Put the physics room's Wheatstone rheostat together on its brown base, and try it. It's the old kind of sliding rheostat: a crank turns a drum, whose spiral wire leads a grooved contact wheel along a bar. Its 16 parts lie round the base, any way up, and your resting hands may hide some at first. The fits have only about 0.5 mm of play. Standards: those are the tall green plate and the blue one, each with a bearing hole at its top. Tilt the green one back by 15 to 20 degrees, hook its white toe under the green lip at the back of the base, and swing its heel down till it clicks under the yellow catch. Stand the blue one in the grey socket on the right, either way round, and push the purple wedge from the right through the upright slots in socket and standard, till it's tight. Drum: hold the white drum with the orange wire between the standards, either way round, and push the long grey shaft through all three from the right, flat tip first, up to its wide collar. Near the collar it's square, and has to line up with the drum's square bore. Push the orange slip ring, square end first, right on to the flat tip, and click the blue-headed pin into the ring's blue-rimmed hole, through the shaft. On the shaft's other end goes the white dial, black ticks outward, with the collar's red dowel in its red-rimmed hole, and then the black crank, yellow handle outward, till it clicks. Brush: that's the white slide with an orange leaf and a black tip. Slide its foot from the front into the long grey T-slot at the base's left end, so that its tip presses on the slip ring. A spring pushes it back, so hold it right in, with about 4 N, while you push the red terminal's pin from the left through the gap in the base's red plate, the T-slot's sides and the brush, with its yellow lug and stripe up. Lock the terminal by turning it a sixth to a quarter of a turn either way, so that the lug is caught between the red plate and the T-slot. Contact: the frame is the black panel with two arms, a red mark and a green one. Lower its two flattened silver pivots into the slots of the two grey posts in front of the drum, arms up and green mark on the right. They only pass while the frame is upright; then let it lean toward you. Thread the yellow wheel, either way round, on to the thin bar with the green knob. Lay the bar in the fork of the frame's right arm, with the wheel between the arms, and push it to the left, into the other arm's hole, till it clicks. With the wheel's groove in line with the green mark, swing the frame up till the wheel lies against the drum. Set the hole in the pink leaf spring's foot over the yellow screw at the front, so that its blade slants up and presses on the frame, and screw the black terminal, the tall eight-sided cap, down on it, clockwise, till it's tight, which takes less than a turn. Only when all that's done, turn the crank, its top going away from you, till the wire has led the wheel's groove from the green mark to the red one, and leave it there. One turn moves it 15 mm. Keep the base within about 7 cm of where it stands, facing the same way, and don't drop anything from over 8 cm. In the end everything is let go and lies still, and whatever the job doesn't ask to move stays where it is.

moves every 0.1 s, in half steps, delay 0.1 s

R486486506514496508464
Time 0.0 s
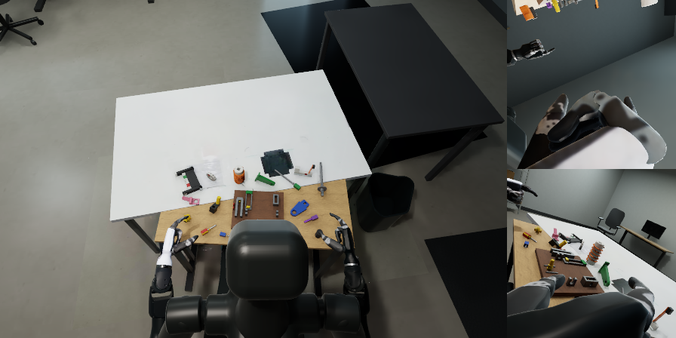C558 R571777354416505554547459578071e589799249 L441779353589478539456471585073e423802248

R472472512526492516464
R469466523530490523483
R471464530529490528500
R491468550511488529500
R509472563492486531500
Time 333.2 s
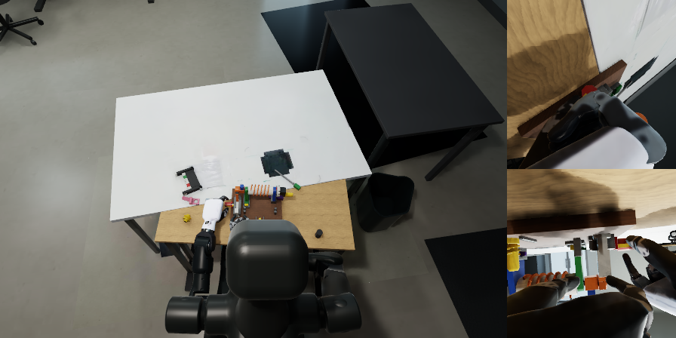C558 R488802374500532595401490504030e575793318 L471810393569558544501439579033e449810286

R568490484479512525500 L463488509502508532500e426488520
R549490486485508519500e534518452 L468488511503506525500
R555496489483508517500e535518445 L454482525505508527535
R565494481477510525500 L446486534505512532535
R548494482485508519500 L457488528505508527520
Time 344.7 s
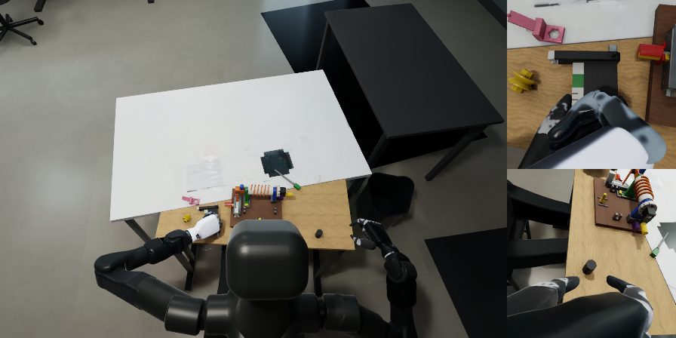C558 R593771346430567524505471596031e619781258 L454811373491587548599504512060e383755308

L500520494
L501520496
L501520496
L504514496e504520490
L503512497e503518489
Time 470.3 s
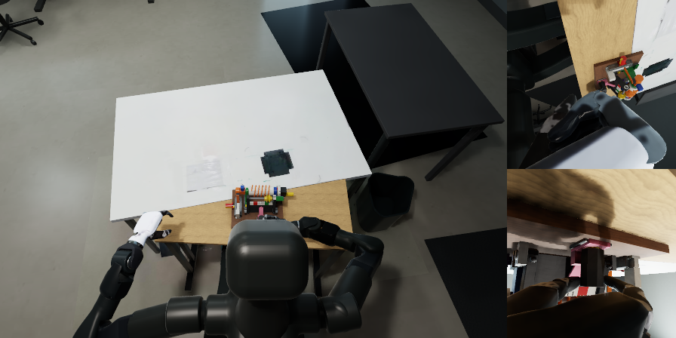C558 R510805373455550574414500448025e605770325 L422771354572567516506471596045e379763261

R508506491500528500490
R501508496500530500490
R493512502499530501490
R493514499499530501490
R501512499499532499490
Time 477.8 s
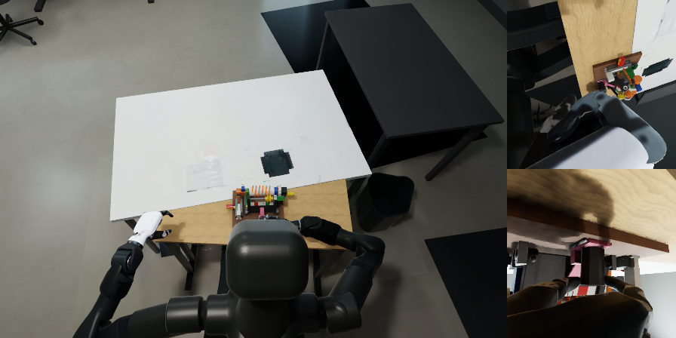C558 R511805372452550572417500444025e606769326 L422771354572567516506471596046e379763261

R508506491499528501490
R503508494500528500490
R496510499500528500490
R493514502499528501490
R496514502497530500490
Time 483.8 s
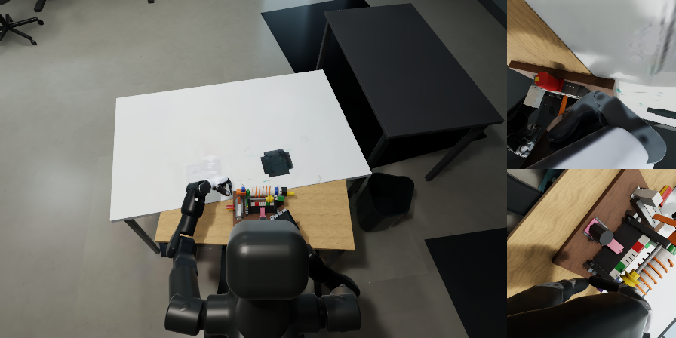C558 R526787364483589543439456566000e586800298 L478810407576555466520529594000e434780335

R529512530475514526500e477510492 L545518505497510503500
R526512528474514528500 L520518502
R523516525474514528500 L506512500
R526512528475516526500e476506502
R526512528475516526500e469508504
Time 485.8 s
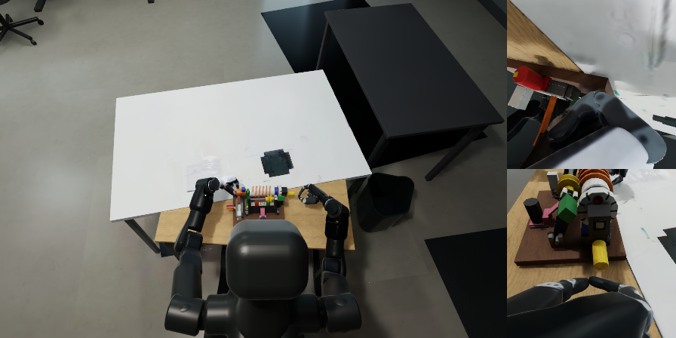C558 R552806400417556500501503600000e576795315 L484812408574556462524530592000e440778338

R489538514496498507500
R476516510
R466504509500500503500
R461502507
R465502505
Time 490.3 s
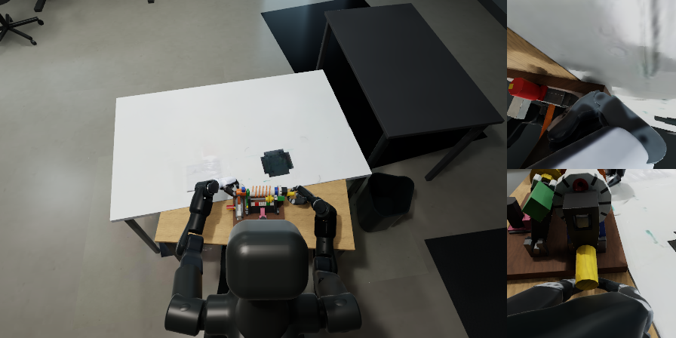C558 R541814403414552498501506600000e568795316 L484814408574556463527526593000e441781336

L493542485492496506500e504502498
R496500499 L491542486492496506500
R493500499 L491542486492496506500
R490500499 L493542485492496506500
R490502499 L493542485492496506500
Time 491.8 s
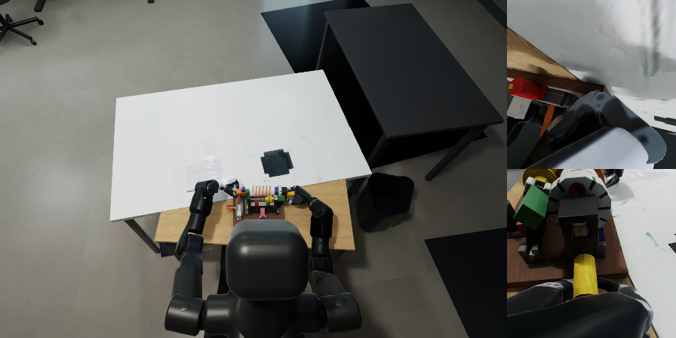C558 R538815403415553500503506600000e563796316 L484814408574556463526526593000e441781336

L493542485492496506500
L491542486493496504500
R493498499 L491544486492498506500
R487498499 L493544485492498506500
R483498498 L491542486490496504500
R480498498 L493542485490496504500
R476498496 L493542485492496506500
R472498495 L491542486492496506500
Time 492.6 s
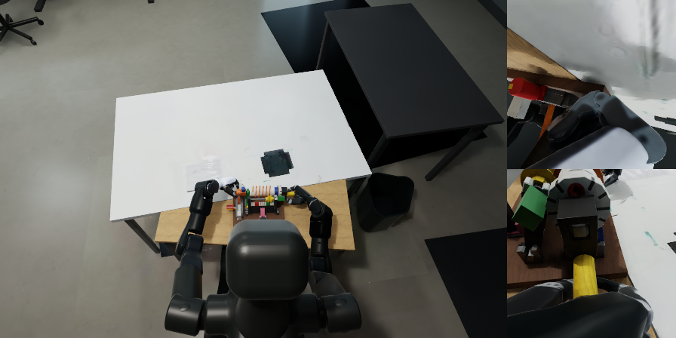C558 R538815403416554501504506600000e563796316 L484814408574556463527526593000e441781336

R467496494e470500499 L491542486492496506500
R464496494e467500499 L491542486492496506500
R463494495500494506500 L493542485492496506500
R466494495500492506500 L493544485492496506500
R466494495502492504500 L491542486492496506500
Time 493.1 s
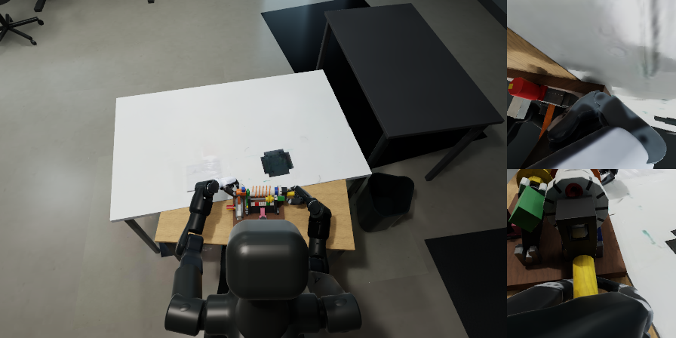C558 R538815403416554503507506600000e560796315 L484814408574556463527526593000e441781336

R466494495500492503500 L491544486492496506500
R466494495500492503500 L493544485492496506500
R466494495500492506500 L491544486492496506500
R467494494500492506500 L491544486492496506500
R467494494500492506500 L493544485492496506500
R466494495500492506500 L493544485492496506500
R466494495500492506500 L491542486492496506500
R462494494500492506500 L491542486492496506500
R459494494500492506500 L491542486492496506500
R456494491500492506500 L491542486492496506500
R453494491500492506500 L493542485492496506500
R450494491500492506500 L493542485492496506500
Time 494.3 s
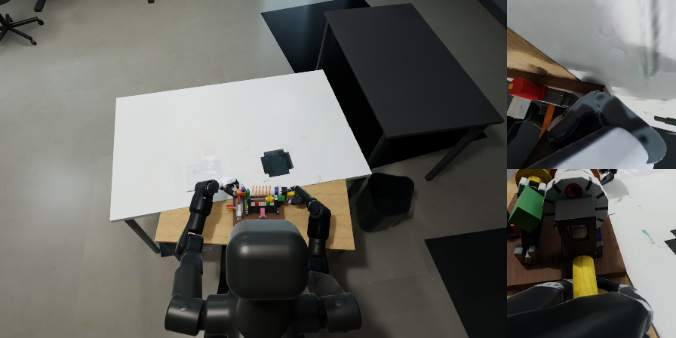C558 R538815403416555504508505600000e559796315 L484814408574556463527526593000e441781336

R446494490500490506500 L491542486492496506500
R446494490500490506500 L491542486492496506500
R447494491500490506500 L493542485492496506500
R449494490499488507500 L491542486492496506500
R449494490499488507500 L491544486492498506500
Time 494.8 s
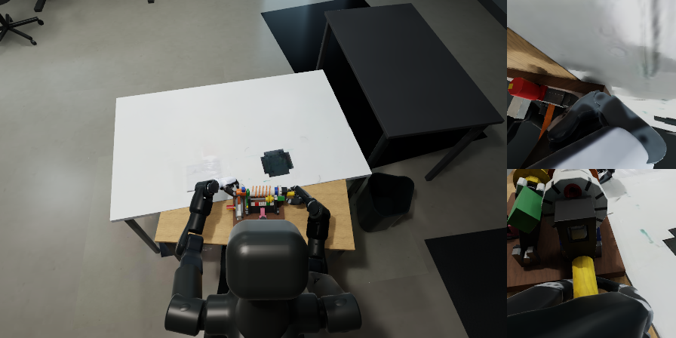C558 R538815404417556505509505599000e559797315 L484814408574556463526526593000e441781336

R447494489499488507500 L493544485492498506500
R447494489499488507500 L493542485492496506500
R447494489499488507500 L493542485490496504500
R449492490499488507500 L493544485490496504500
R460494490499488507500 L493544485492496506500
R473494491499486507500 L493544485492496506500
R483494492499486507500 L493544485492496506500
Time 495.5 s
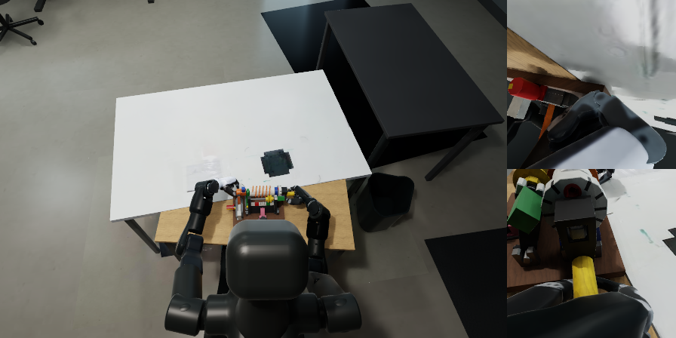C558 R538815404417555505509505599000e559797315 L484814408574556463527526593000e441781336

R496496493500488506500 L491544486492496506500
R504496496500490506500 L493544485492496506500
R514498497499492504500 L493544485492496506500
R528492496500496508538 L493542485492496506500
R541486498500498514538 L493542485492496506500
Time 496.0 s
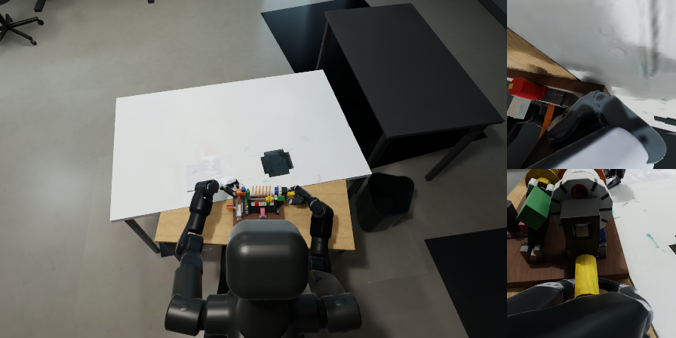C558 R538814403414551499502505600005e562796316 L484814408574556463527526593000e441781336

R544484498502498521525 L493544485492496506500
R548486499501500525506 L491544486492496506500
R547482500502500530500 L493544485492496506500
R542480502504498534500 L493544485492496506500
R534480502502498535500e545490505 L493544485492496506500
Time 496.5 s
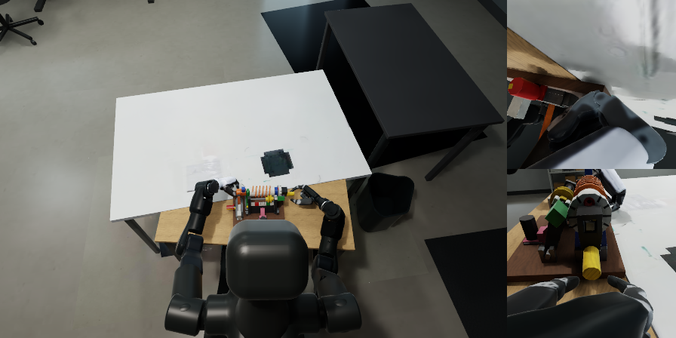C558 R546809402405531497498503600032e569795317 L484814408574556463526526593000e441781336

R526480502501498534500e541490503 L493544485492496506500
R518488501501500531500 L493546485492496506500
R506490500502500532500 L493544485492496506500
R490494499502500521500 L493544485492496506500
R482500499500500508500 L493544485492496506500
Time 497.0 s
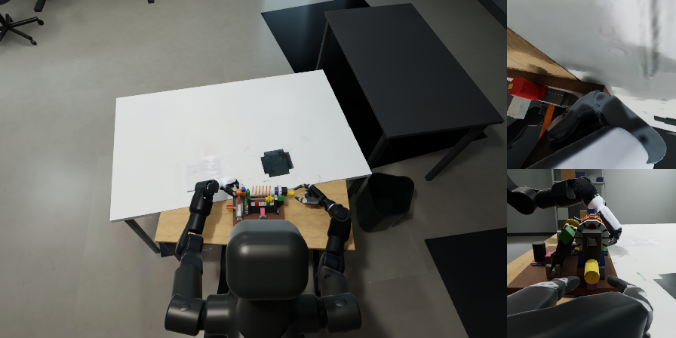C558 R549804402400502497497500600032e574793318 L484814408574556463526526593000e441781336

R479498499e504504493 L493544485492496506500
R480500498e508504491 L493544485492496506500
R487506496 L493542485492496506500
R494508494 L493542485492496506500
R490506496 L493542485492496506500
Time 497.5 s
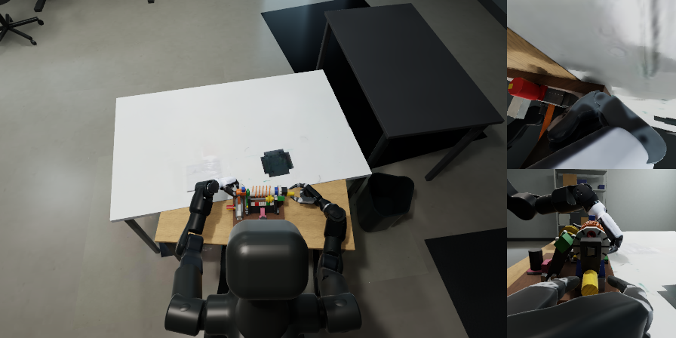C558 R544803403400499496496498600032e573794317 L484814408574556463526526593000e441781336

R489504497 L493544485492498506500
R491506497 L493544485492498506500
R497506497 L493544485492498506500
R501506499 L493544485492496506500
R501506499 L493544485492496506500
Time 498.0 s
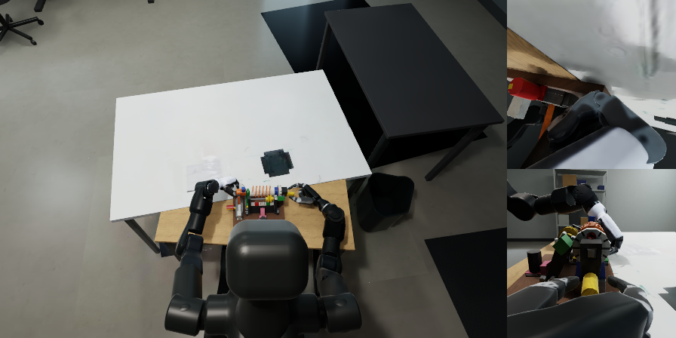C558 R542803403400499496496498600032e572794317 L484814408574556463527526593000e441781336

R501506499 L493544485492496506500
R501506499 L493542485492496506500
R501504499 L493542485492496506500
L493542485492496506500
L493544485492496506500
R501500499500500500465 L493544485492496506500
R501500499500500500465 L493544485492498506500
R500500500500500500487 L491544486492498506500
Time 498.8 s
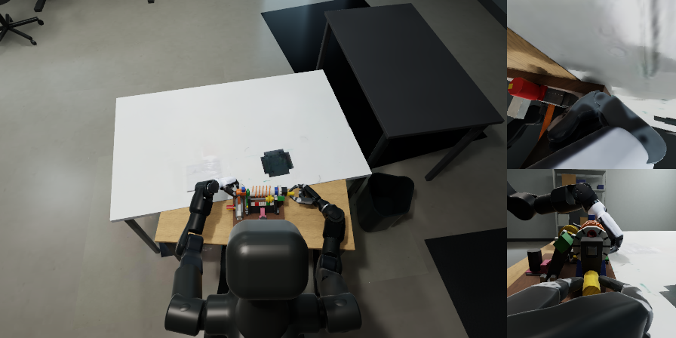C558 R543803402400499496496499600016e572794317 L484814408574556463526526593000e441781336

R500500500500500500489 L493546485492496506500
R500500500500498500489 L493544485490496504500
R500500500500500500489 L493544485490496504500
L493544485492496506500
L493542485492496506500
L493542485492496506500
L493544485492496506500
L493544485492496506500
L493544485492496506500
L493544485492496506500
L493544485492496506500
R501498484 L491544486492496506500
R501494470 L493544485492496506500
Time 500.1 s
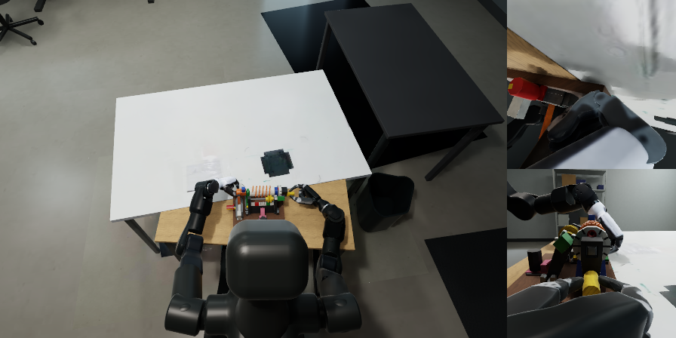C558 R543803402400499496496499600016e572795316 L484814408574556463527526593000e441781336

R502488463 L493544485492496506500
R502482463 L491544486492496506500
R501472470e513512471 L491544486492496506500
R499468477e519508477 L493544485492496506500
R501464484 L493542485492496506500
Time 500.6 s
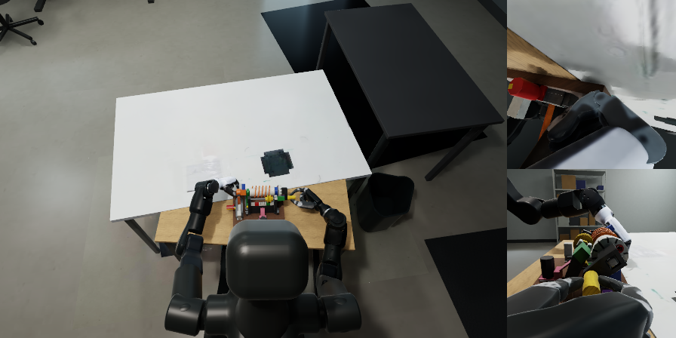C558 R543799395400499497497500600016e572798310 L484814408574556463527526593000e441781336

R503458494 L493542485492496506500
R500456506 L493542485492496506500
R499456513 L493544485492496506500
R499460524 L493544485492496506500
R499460533e518478534 L493544485492496506500
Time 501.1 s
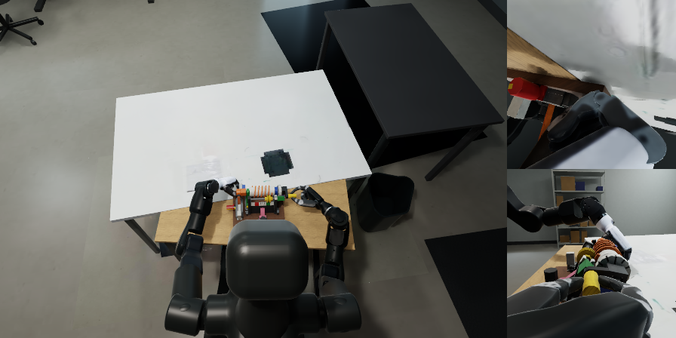C558 R543792395400499497497501600016e574798310 L484814408574556463527526593000e441781336

R498468540e516474538 L493546485492496506500
R500478544 L493546485492496506500
R498492545 L491544486492496506500
R498502545 L493544485492496506500
R497512541 L493544485492496506500
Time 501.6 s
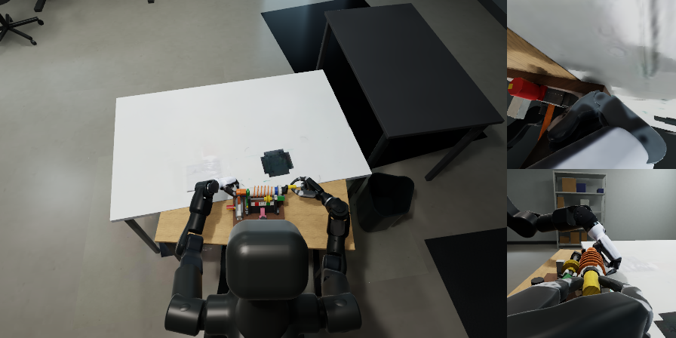C558 R543787403400499496496498600016e576793317 L484814408574556463527526593000e441781336

R498522537 L493544485492496506500
R496530527 L491544483492496506500
R496534521 L493544485492496506500
R496538513 L493544485492496506500
R497538506 L493544485492496506500
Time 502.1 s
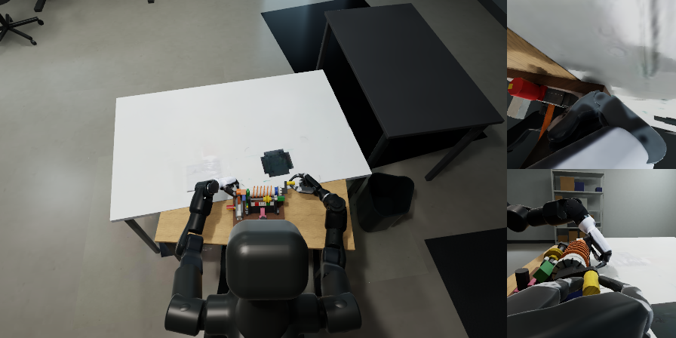C558 R542793410400499497497499600016e576789323 L484814408574556463526526593000e441781336

R498536496 L493544485492496506500
R500536489 L493544485492496506500
R501532479 L493544485492496506500
R502532469 L493544485492496506500
R500526462 L491544486492496506500
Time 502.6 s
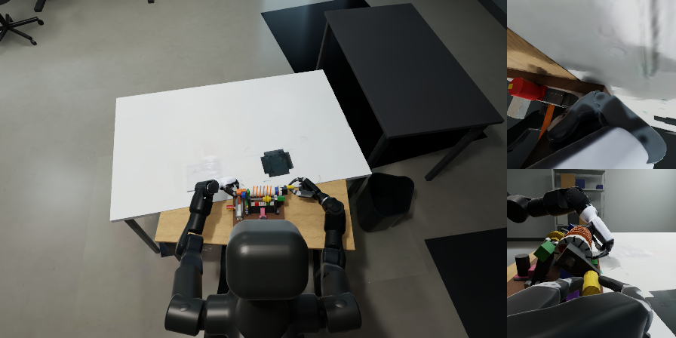C558 R543801408400500496496499600016e576790322 L484814408574556463526526593000e441781336

R502518458 L491544486492496506500
R502508458 L493544485492496506500
R500500456 L493544485492496506500
R500488459 L493544485492496506500
R502480463 L493544485492496506500
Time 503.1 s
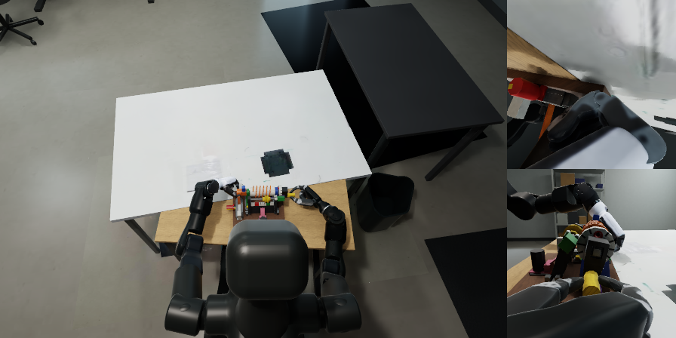C558 R543803400400500497497499600016e575796313 L484814408574556463526526593000e441781336

R501472470 L493542485492496506500
R499466477 L493542485492496506500
R500460486 L493542485492496506500
R500458494e514496500 L493544485492498506500
R499458504e517490511 L493544485492498506500
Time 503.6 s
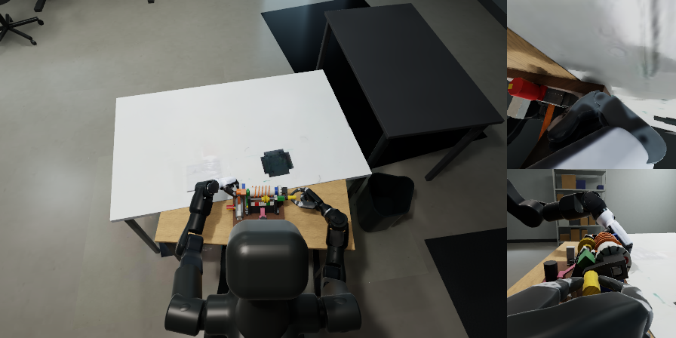C558 R543795394400499497497500600016e576798308 L484814408574556464526526593000e441781336

R499458513 L493544485492498506500
R501462523 L493544485492496506500
R498460531 L493544485492496506500
R497466541 L493544485492496506500
R498474545 L493542485492496506500
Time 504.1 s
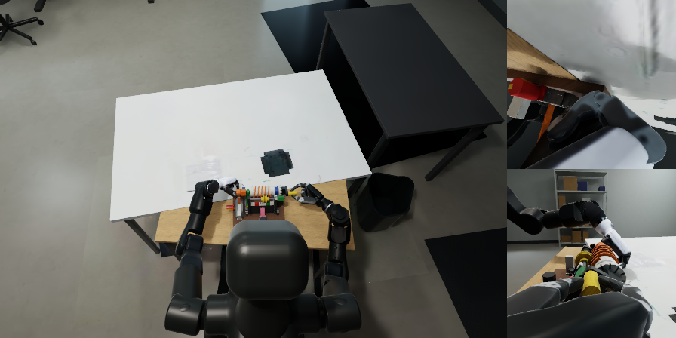C558 R543789397400499496496500600016e578796312 L484814408574556463527525593000e441781336

R498490548 L491542486492496506500
R498502545 L493544485492496506500
R497514541 L493544485492496506500
R498522537 L493544485492496506500
R498530528 L493544485492496506500
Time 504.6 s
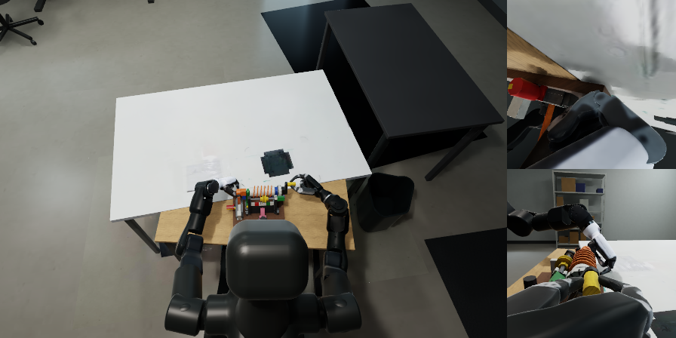C558 R542788407400499496496498600016e577791320 L484814408574556463526526593000e441781336

R496534521 L493544485492496506500
R496536513 L493544485492496506500
R497538506 L493544485492496506500
R500538494 L493544485492496506500
R500536489 L490544485492496506500
